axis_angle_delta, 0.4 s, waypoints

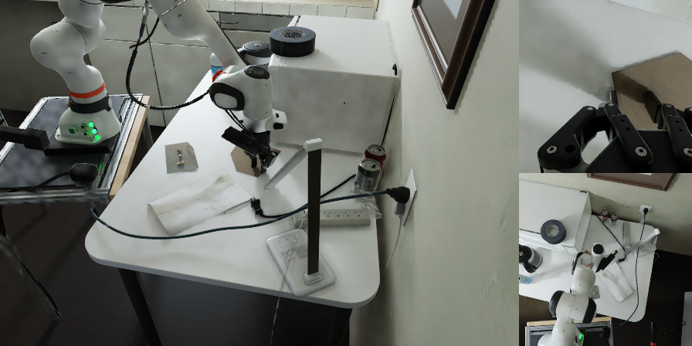R 562 -221 13, 0 3 -100, -68 73 2, 40. Camera 497 -1176 795, 5 76 -64, 100 -7 0

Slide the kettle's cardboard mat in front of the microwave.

position: -4.4 3.5 -0.9; rotation: -0.01 0.26 -0.97 5.8; gripper: 4.0
